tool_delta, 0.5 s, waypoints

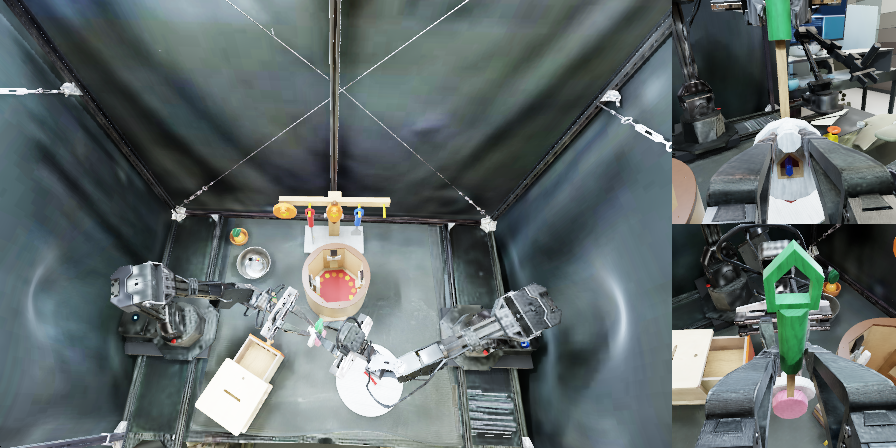R -26 916 158, -81 35 47, 50 0 87, 18. L -61 1011 178, 85 -15 -50, -50 3 -87, 16. Camera 1252, 1 90 44, 100 -1 0

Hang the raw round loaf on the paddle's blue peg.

R499501499500500500482 L497500500500498500484
